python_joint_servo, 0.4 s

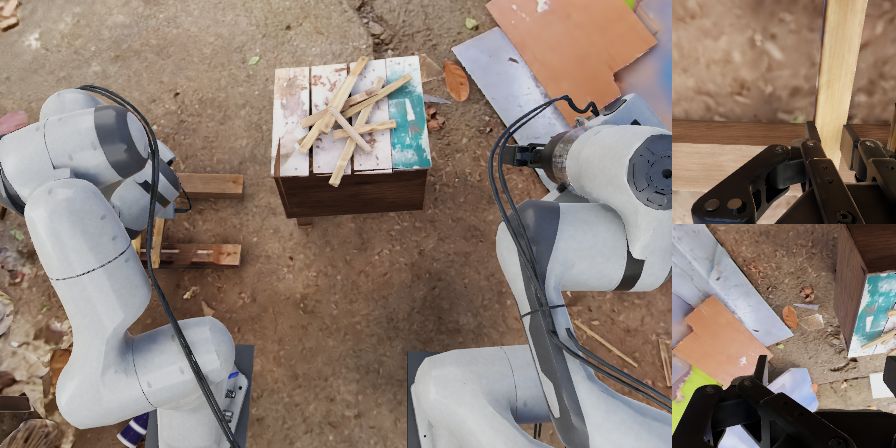R joints 6 -66 -15 -160 -16 124 1, 344 -320 639, 48 -1 -88, 1 100 0, 88. L joints 22 49 -4 -127 -30 181 46, 461 455 87, 9 1 -100, -4 100 0, 21. Camera -37 -22 1402, 32 2 -95, 4 -100 -1
right.servo_j([0.110, -1.145, -0.266, -2.790, -0.274, 2.165, 0.020])
right.gripper.move(0.088)
left.servo_j([0.388, 0.857, -0.062, -2.216, -0.519, 3.160, 0.808])
left.gripper.move(0.021)

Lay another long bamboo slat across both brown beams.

right.gripper.move(0.087)
left.servo_j([0.412, 0.882, -0.076, -2.192, -0.533, 3.169, 0.834])
left.gripper.move(0.000)
